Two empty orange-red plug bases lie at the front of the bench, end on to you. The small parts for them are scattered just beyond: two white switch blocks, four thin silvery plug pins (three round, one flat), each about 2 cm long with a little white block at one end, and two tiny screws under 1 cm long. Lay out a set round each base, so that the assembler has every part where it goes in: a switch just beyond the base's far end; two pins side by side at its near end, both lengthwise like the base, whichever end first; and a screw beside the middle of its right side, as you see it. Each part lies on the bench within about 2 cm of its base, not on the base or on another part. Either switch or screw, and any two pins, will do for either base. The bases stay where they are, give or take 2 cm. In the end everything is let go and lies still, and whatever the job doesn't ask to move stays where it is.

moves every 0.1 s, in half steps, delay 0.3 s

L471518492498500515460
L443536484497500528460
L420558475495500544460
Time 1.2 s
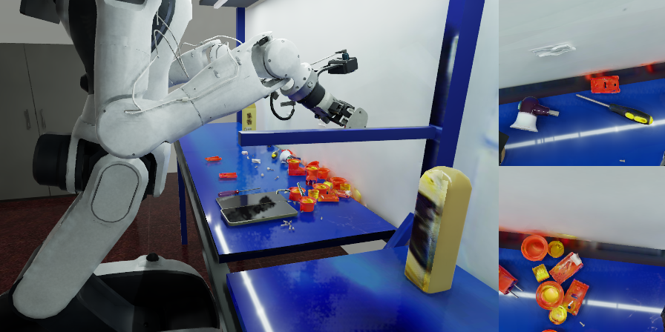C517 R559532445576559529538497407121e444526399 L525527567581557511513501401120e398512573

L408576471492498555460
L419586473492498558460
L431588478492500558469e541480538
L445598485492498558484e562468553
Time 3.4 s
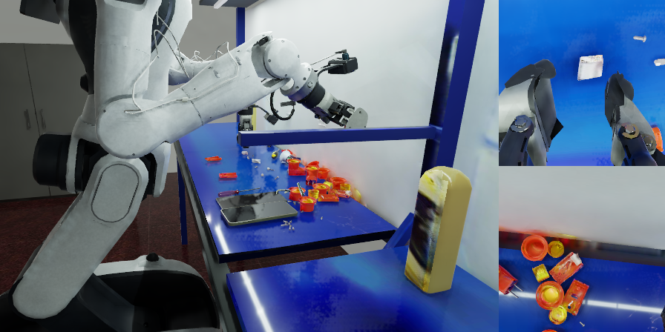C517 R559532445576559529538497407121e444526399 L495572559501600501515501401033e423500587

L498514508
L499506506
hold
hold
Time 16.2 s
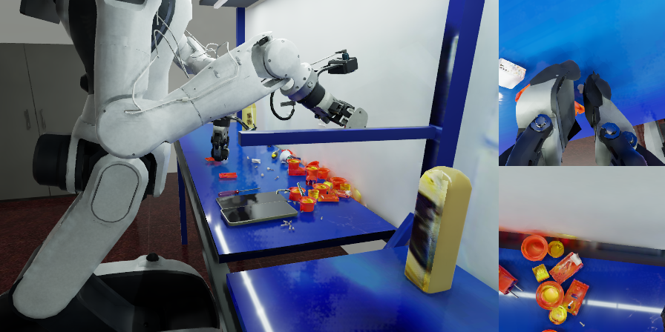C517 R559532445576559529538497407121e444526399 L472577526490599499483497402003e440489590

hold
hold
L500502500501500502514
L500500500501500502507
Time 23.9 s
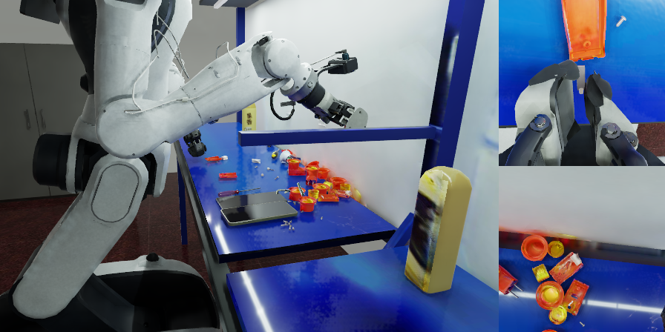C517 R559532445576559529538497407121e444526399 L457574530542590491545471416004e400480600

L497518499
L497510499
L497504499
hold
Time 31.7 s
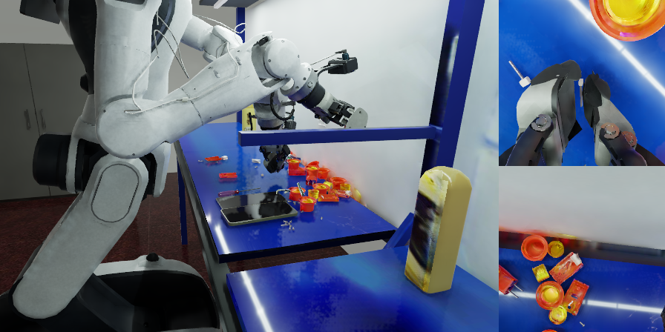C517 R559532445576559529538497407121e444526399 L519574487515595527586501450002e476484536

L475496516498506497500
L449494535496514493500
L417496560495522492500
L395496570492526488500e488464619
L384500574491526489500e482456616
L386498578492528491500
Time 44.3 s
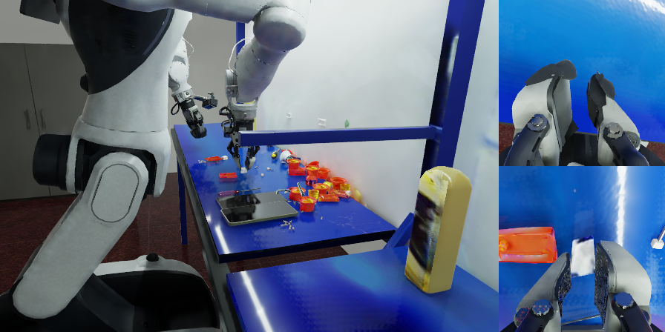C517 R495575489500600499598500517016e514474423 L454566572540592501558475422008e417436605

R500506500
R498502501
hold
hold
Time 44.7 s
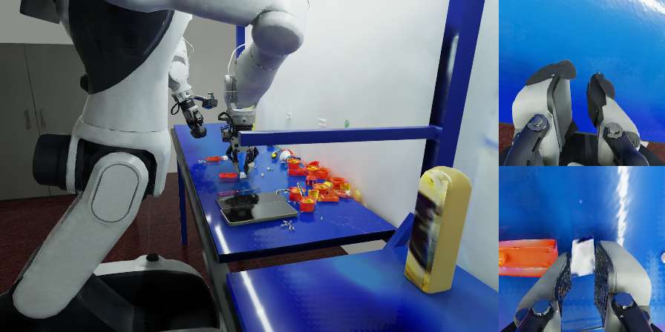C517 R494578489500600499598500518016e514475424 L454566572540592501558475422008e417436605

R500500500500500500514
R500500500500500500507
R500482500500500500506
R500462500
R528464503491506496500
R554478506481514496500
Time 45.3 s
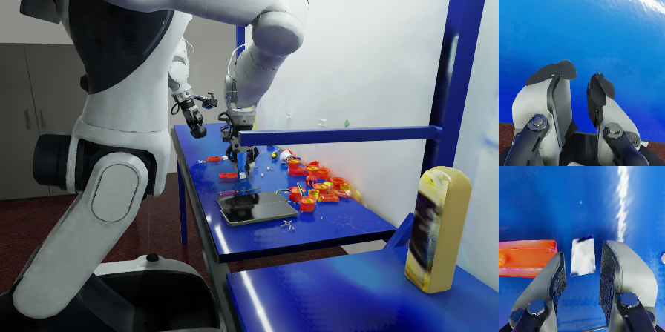C517 R494578489500600499598501518023e514475425 L454566572540592501558475422008e417436605

R569490511475520495500
R570492510475520495500
R553494509482514497500
R535496506489510498500
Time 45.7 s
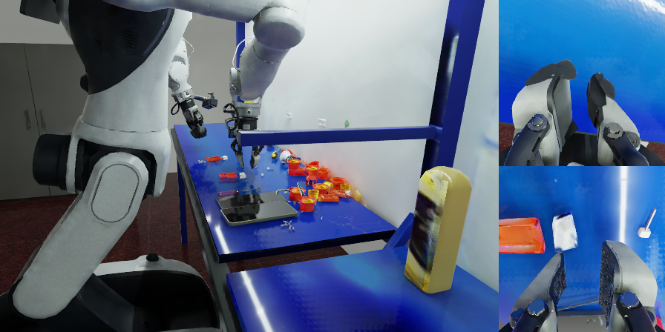C517 R500573489500599489599501512023e514473428 L454566572540592501558475422008e417436605

R515500502494506499500e498484523
R506500501e500484514
R509498499
R506500501
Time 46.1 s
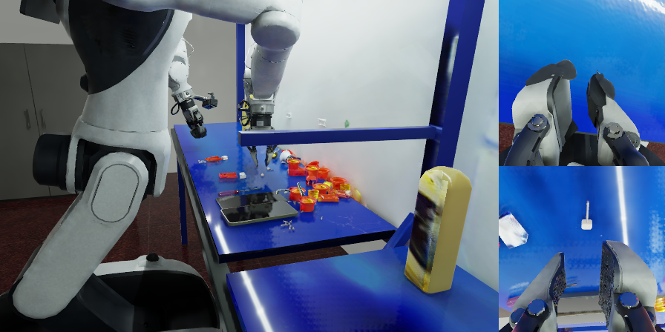C517 R508572490500597477600500503023e512472435 L454566572540592501558475422008e417436605

hold
hold
hold
hold
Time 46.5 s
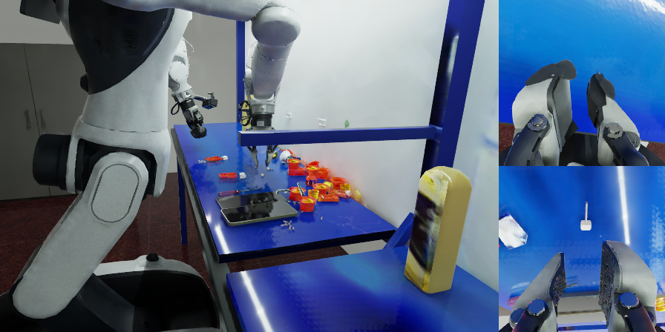C517 R509572490500597477600500502023e512471437 L454566572540592501558475422008e417436605

R502512503500502500500
R502524503500506500500
R498532501500506500500
R498534501e492506517
R498526501e495498518
R502516499
R503506498
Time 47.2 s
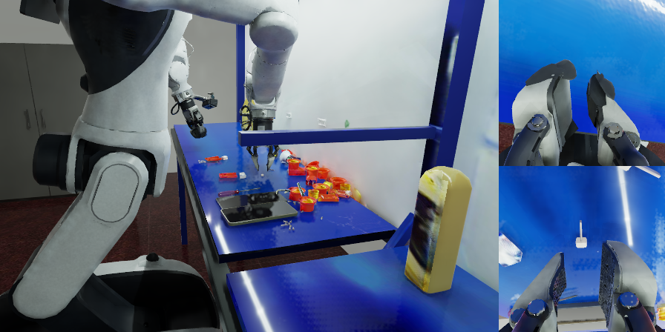C517 R509576491500597477600500499023e511473438 L454566572540592501558475422008e417436605

R502504499
R502504499
R502504499
R502504499
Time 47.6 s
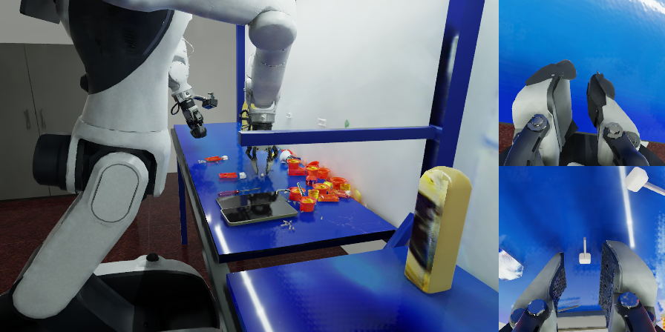C517 R509578491500597477600500499023e511473441 L454566572540592501558475422008e417436605

R502504499
R502504499
R502504499
R502504499500502500494
R502502499500502500494
R503502498500502500488
R502502496500500500490
R501502497500500500492
R499502498500500500494
R499502498500500500495
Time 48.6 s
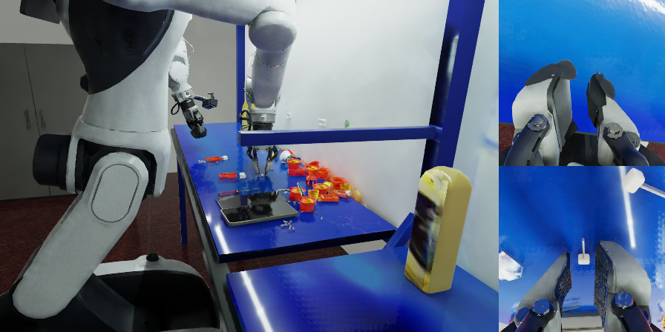C517 R509579491500597477600500498013e511473441 L454566572540592501558475422008e417436605

R499502498500500500495
R497480499500500500495
R497460499500500500495
R501466502500500500504
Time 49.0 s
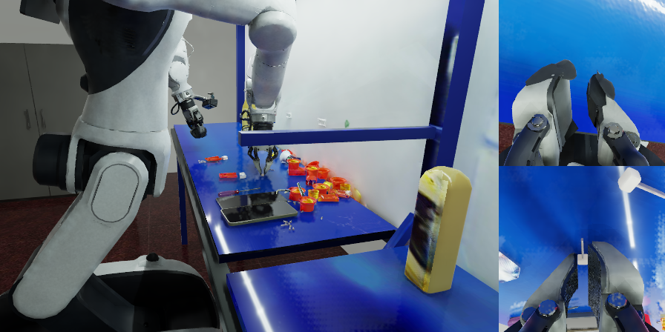C517 R510579491500597477600500498006e511473440 L454566572540592501558475422008e417436605

R503484501e504480502
R499496498e500488504
hold
hold
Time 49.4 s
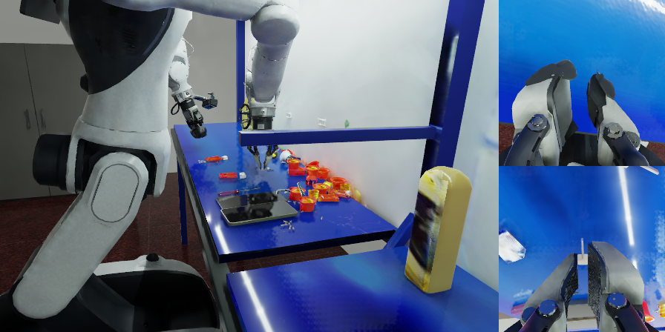C517 R509574491500597477600500498006e512470439 L454566572540592501558475422008e417436605

hold
R486496497501514502500
R472496494503530505500
R456496490504546507500
R442496487505556508500
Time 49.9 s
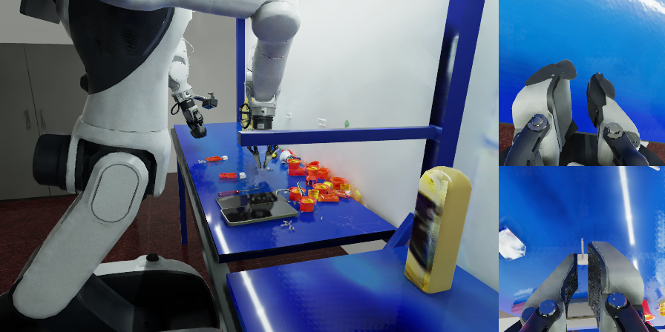C517 R509574491499597477600500496006e512469439 L454566572540592501558475422008e417436605

R435498487508556509500
R436500486508556509500
R435500484508558509500
R436500486510558508500
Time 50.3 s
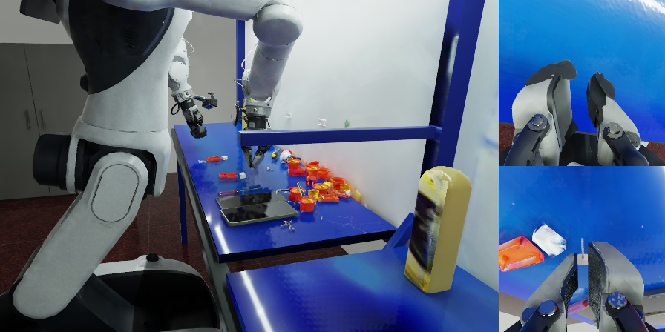C517 R502573489490598481595503468006e513471434 L454566572540592501558475422008e417436605

R434500485510558505500
R432500486510558505500
R429500486512558507500
R442500480508560502500
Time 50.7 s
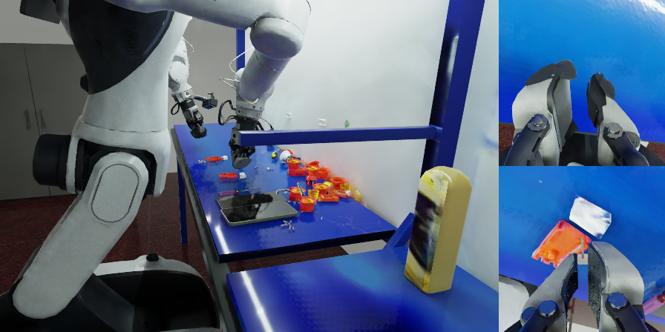C517 R489572486481598495569510428006e513478419 L454566572540592501558475422008e417436605

R452504476506556498500e497492459
R452508474504552500500
R461510480503536501500
R467508485502520503500e492512484
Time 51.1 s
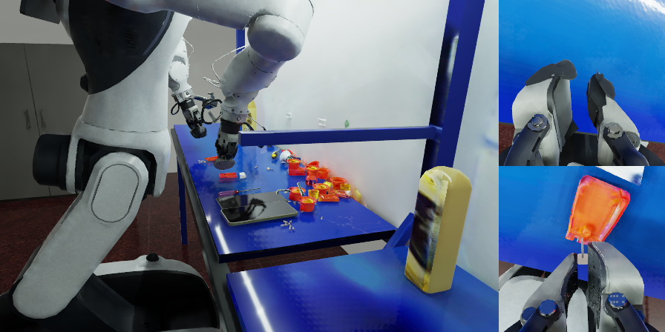C517 R478572485479597511539518410006e512479410 L454566572540592501558475422008e417436605

R487514499503508501500e508488512
R500524496
R504522500
R502516499
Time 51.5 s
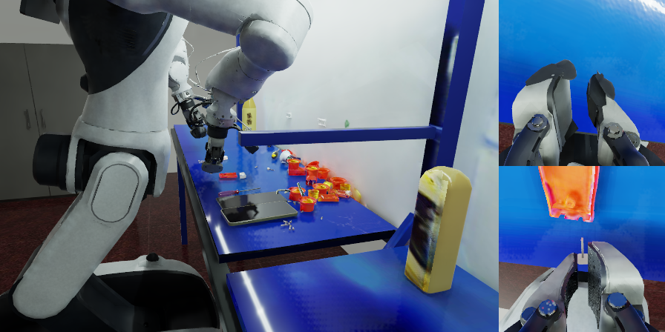C517 R471574482482597517518520404006e510483404 L454566572540592501558475422008e417436605

R497510499e508482521
R497506499e510480520
R507502500
R506500501
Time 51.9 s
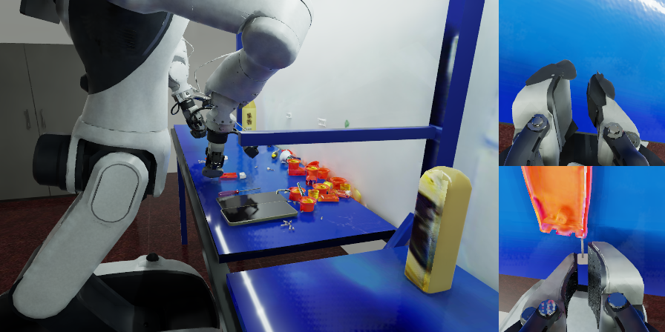C517 R471578482482597517518520404006e511482406 L454566572540592501558475422008e417436605

hold
hold
hold
hold
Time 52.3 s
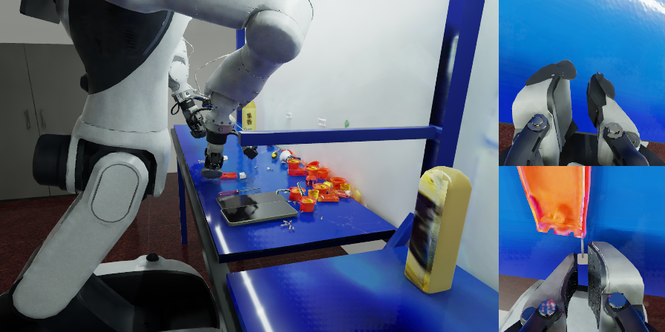C517 R471578481483597517518520404006e512479408 L454566572540592501558475422008e417436605

R503500501500502500514
R503500501500502500507
R501482502e511466514
R501462502e515450516
R528468522510494496500
R550486544518492498500
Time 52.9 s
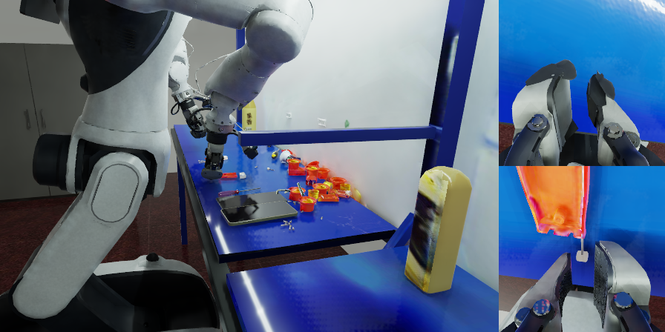C517 R471578481483597517518520404015e512479408 L454566572540592501558475422008e417436605

R579498568516490495500
R598500582512486490500e509468558
R607500593494484483500e505464608
R609502589473482477500
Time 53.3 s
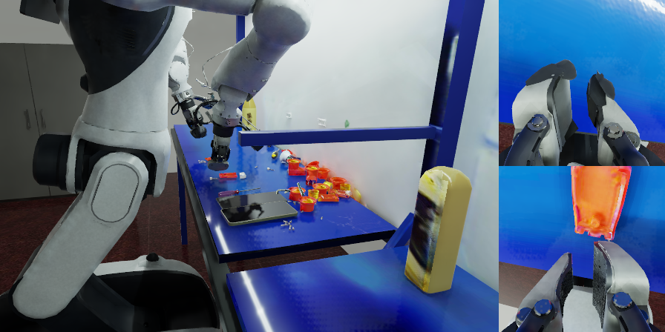C517 R477573488482595524521527406013e514471412 L454566572540592501558475422008e417436605

R585498581469484477500
R569496563472488478500
R543500537479492485500
R530500524485496488500e470474572
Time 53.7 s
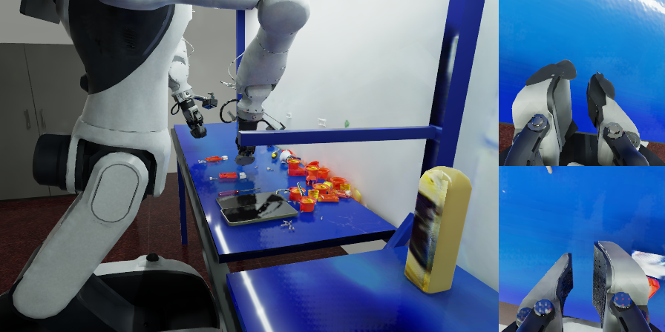C517 R497573504490599514534516407013e514465432 L454566572540592501558475422008e417436605

R515500509491500494500e481478541
R509498504
hold
hold
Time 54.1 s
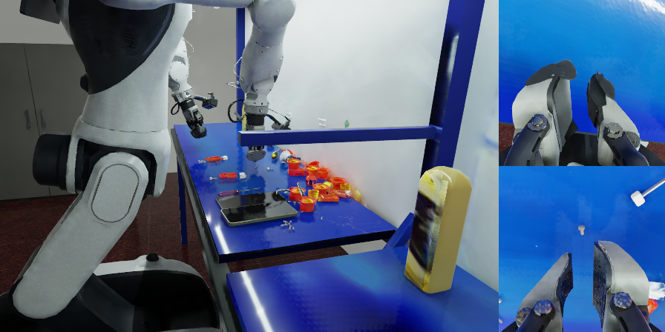C517 R504573512499600500539500408013e509461450 L454566572540592501558475422008e417436605

hold
R502508499500492500504
R504514500500484500500
R504524500500486500500
R504530500500492500500
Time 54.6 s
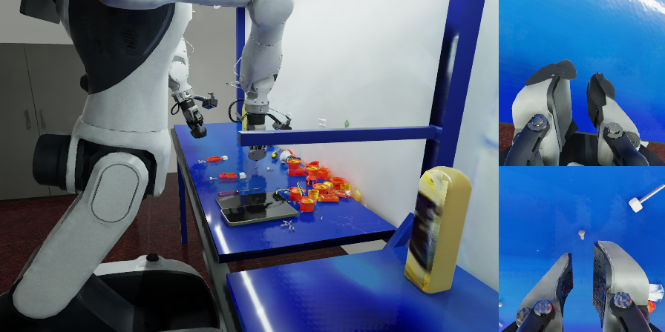C517 R505573512500600499540499408014e508460452 L454566572540592501558475422008e417436605

R499526498
R496520498
R497510499
R497506499
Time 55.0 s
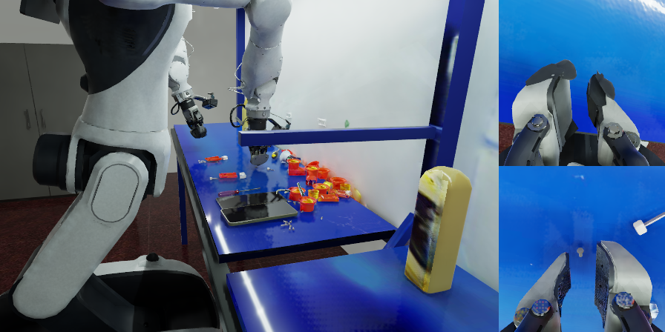C517 R506577512500600500547499412017e507461453 L454566572540592501558475422008e417436605

R497506499
R497506499
R496506498
R496506498
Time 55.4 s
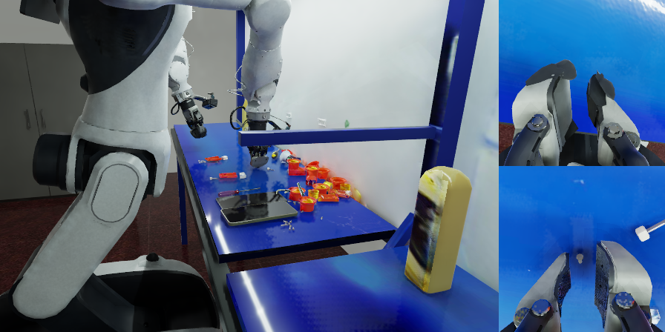C517 R506578512500600499547499412017e506462454 L454566572540592501558475422008e417436605

R496506498
R496506498
R496506498500498500494
R496506498500498500494
R498504497500500500492
R497504495500500500493
R497504495498500501495
R496504498
R497504499
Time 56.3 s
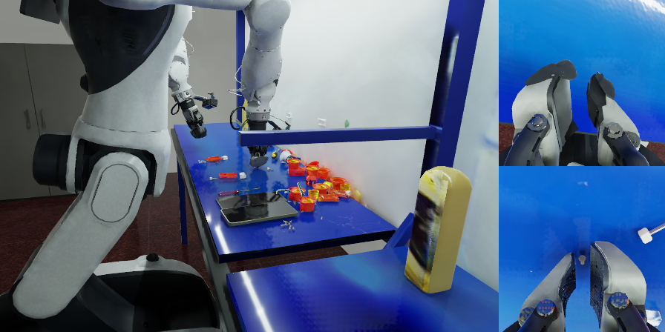C517 R506578512500600500547500412009e506463454 L454566572540592501558475422008e417436605

R497504499
R496504498
R496482498
R496460498
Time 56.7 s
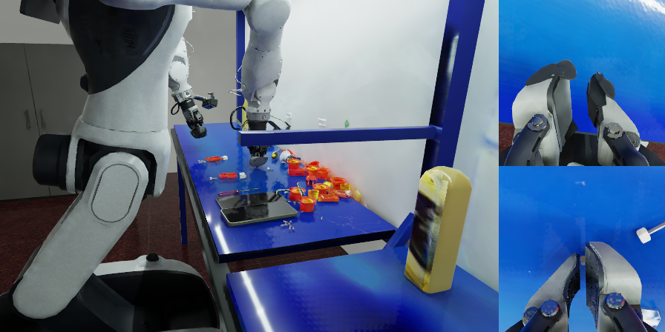C517 R506579512500600499547499412003e506462454 L454566572540592501558475422008e417436605

R501466502
R501486502
hold
hold
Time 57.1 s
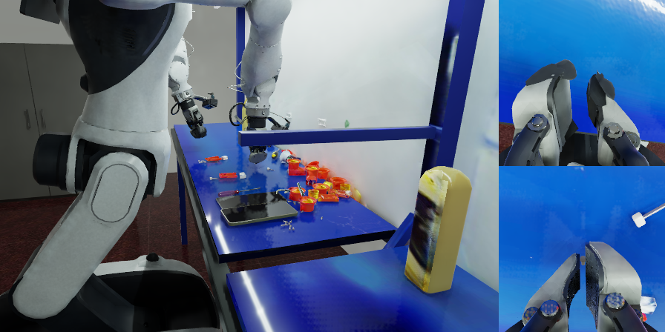C517 R506575512500600499547499412003e507460453 L454566572540592501558475422008e417436605

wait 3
R485496476504508502500
R471492455508516505500
R454494428512524507500
R442496413516528506500e536498394
R430500402517530508500e527500390
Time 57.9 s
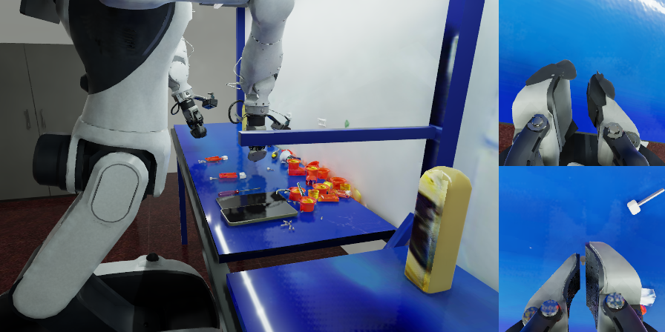C517 R504573509499600501544501410003e509459448 L454566572540592501558475422008e417436605

R434498400515528505500
R445502414512524504500
R449506428509520506500
R465510453505514504500
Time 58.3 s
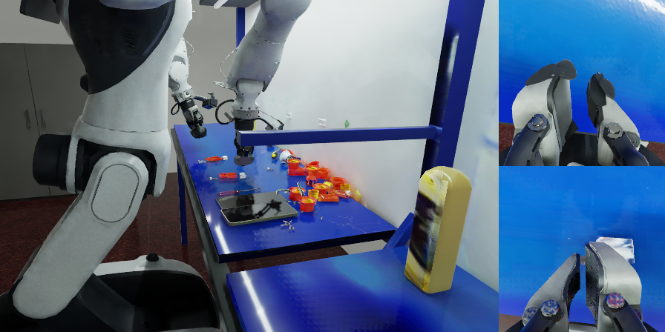C517 R494572493498599513525513404003e515459429 L454566572540592501558475422008e417436605

R478512469504510502500
R489520486
R495528492
R498526497
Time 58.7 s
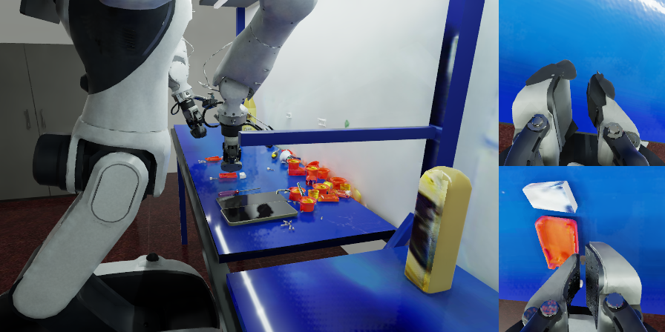C517 R486573481498598519512519403003e516462414 L454566572540592501558475422008e417436605

R499520498
R497510499
R498506501
R500504500
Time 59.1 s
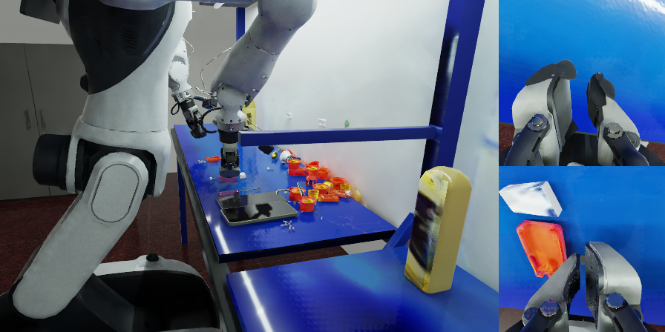C517 R485577479498598520510520403003e516464413 L454566572540592501558475422008e417436605

R500502500
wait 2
R500502500500500500507
R500502500500500500507
R500482500500500500506
R500464500
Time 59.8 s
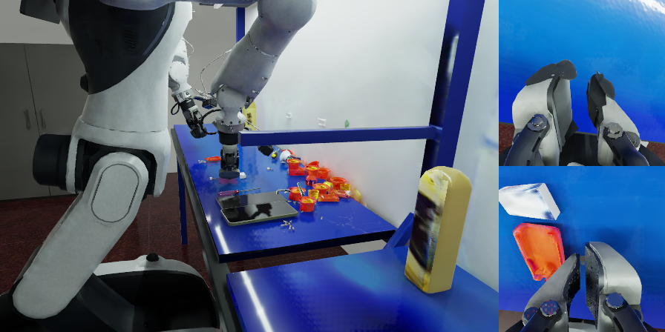C517 R485578479498598520510520403003e516465414 L454566572540592501558475422008e417436605

R523466521497512499500
R545478540492524498500
R573490565489538498500
R583498578487548499500
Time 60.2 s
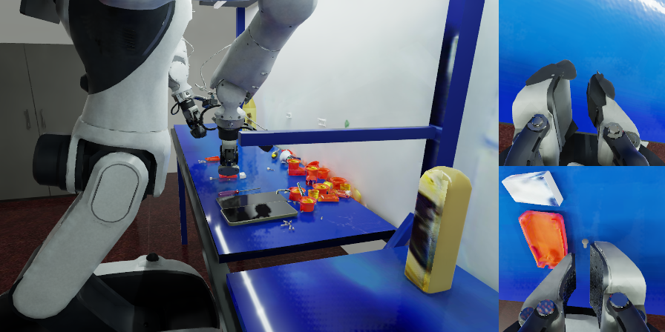C517 R485574479497598519509519402009e516463414 L454566572540592501558475422008e417436605

R589500583486552500500
R587500584485550502500
R576500575488542503500
R565498561491536501500
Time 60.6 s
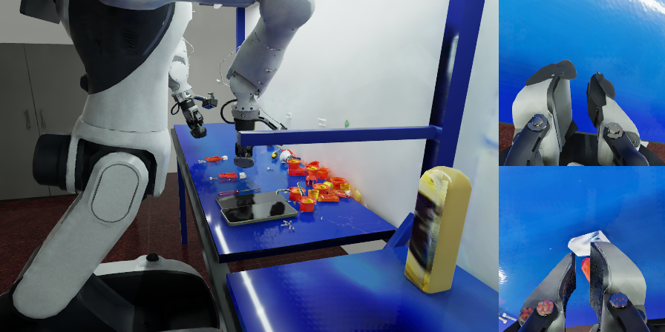C517 R499572491501600509480509402009e516464422 L454566572540592501558475422008e417436605

R542500540494524502500e487494554
R529500527496514500500e489488543
R518500510496506498500
R511500502
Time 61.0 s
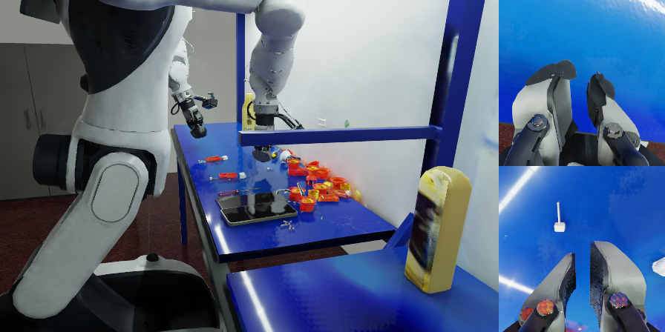C517 R512572504500600501453501412009e513466436 L454566572540592501558475422008e417436605

hold
hold
hold
hold
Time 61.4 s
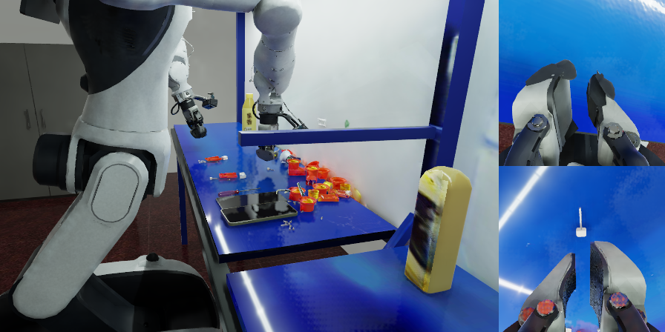C517 R514572506500600499450499414009e512465440 L454566572540592501558475422008e417436605

R502512496500498500511
R503524493500498500511
R498534494501498502507
R497536495
R496528498e494502516
R494520499e494492520
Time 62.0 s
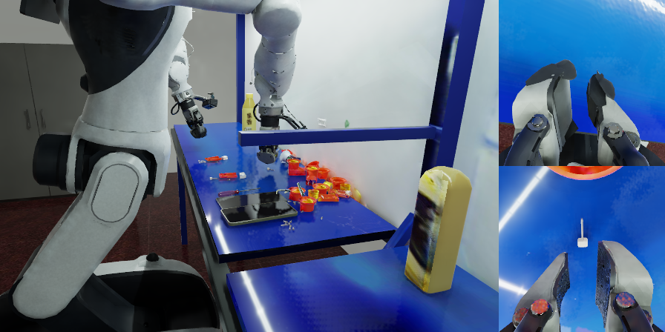C517 R515574505500600499451500413019e512466441 L454566572540592501558475422008e417436605

R502506499
R501506497
R501506497
R501506497
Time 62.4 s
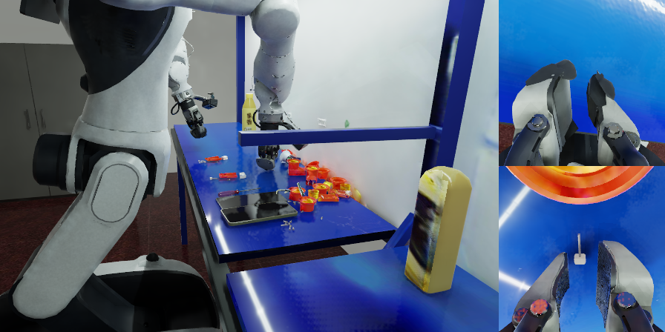C517 R515578505500600500451500413019e511467443 L454566572540592501558475422008e417436605

R500506496
R500506496
R500506496
R500506496
R500506496497500499494
R500506496497500499494
R500506496498500501491
R498504494498500501492
R497504495500500500494
